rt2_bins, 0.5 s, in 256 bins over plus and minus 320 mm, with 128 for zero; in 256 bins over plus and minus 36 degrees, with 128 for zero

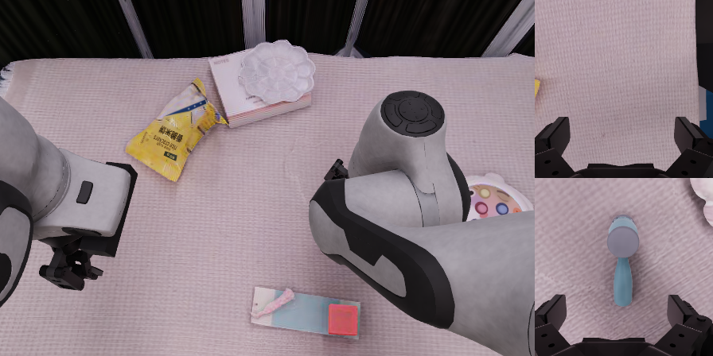R 481 -122 121, 3 -1 -100, -50 -86 -1, 85. L 328 248 311, 0 0 -100, -100 2 0, 85. Camera 217 8 830, 39 6 -92, 11 -99 -2

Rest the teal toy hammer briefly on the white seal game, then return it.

0 128 128 129 129 127 128 0 128 128 128 128 128 128 0
